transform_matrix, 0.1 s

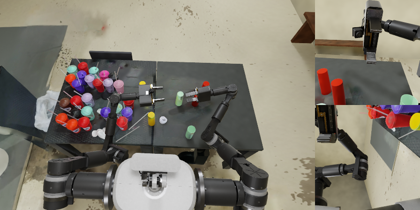R 575 -188 362, -14 96 -24, 12 -22 -97, 80. L 566 -14 409, 14 -99 2, -99 -14 -1, 80. Camera -89 -12 1413, 50 2 -87, 5 -100 1
right matrix: 0.982 0.123 -0.144 0.575 0.169 -0.224 0.960 -0.188 0.086 -0.967 -0.241 0.362; gripper: 0.080
left matrix: -0.007 -0.990 0.140 0.566 0.016 -0.140 -0.990 -0.014 1.000 -0.005 0.017 0.409; gripper: 0.080

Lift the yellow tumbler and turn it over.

right matrix: 0.981 0.140 -0.133 0.586 0.138 -0.033 0.990 -0.196 0.135 -0.990 -0.052 0.408
left matrix: -0.008 -0.991 0.137 0.566 0.017 -0.137 -0.990 -0.014 1.000 -0.005 0.018 0.409
